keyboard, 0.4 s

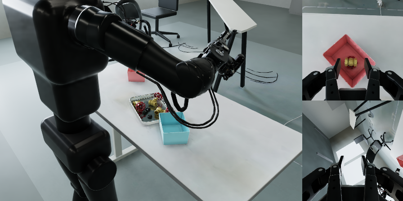R 265 350 1009, 23 13 96, -51 86 1, 39. L -82 566 1402, 41 84 36, 67 -1 -74, 52. Camera 705, 0 52 85, 100 0 0

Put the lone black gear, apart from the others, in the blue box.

R> a45 f38 s1 k8 e1 j7 x1 L> a4 r17 s3
